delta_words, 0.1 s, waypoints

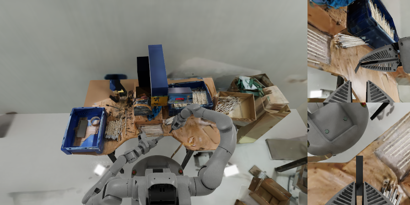R 164 1374 668, -24 97 5, -78 -22 59, 10. L 53 1308 557, 63 50 60, 61 -79 1, 25. Camera 1445, 0 83 56, 100 0 0

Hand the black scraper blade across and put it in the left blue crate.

R left 6 up 10 near 1 tipaway 2 ccw 7 tipleft 7 close 4 L right 13 down 3 away 15 tipleft 1 open 2
